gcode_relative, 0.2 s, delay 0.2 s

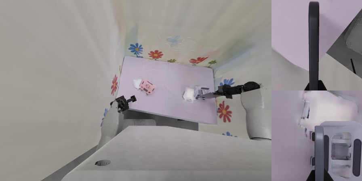R 377 -599 222, 8 34 -94, 99 -10 5, 6. L 295 144 213, 24 -7 -97, -89 -41 -19, 6. Base. Head 0 72. Camera 159 59 970, 30 -1 -95, 1 -100 1

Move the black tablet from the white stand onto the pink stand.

T1 G91 G1 X2.0 Y12.3 Z9.7 A-0.6 B-0.5 C-1.3 S0.0
T2 G91 G1 X0.0 Y0.0 Z0.0 A0.0 B0.0 C0.0 S0.0
